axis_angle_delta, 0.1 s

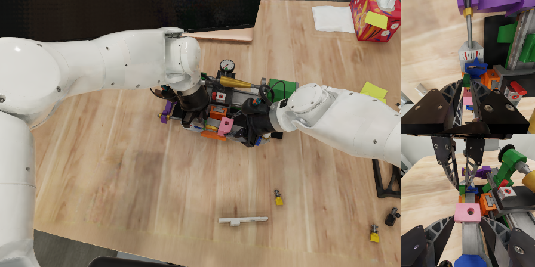R 480 -54 100, 12 69 -71, 98 -18 -1, 47. L 480 25 119, -6 -27 -96, 98 -18 -1, 14. Camera 81 -15 802, 47 6 -88, 13 -99 0

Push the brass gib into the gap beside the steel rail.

right position: 0.0 0.0 0.0; rotation: 0.14 -0.79 -0.60 0.1; gripper: 3.6
left position: -0.1 -0.4 0.0; gripper: 0.0
